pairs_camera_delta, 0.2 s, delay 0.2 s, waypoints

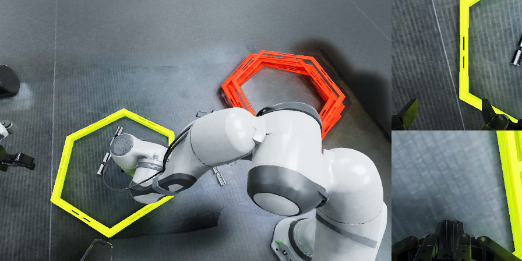R -209 199 909, 0 46 89, 98 16 -8, 24. L -606 130 743, 0 46 89, 100 -4 3, 88. Camera 925, 0 -46 -89

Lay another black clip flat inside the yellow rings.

R: position x=-8 y=+2 z=+9 rotation rx=-0.3 ry=+0.8 rz=+1.2 grip=-24 | L: position x=+0 y=+0 z=+0 rotation rx=-0.1 ry=+0.2 rz=-0.1 grip=+1
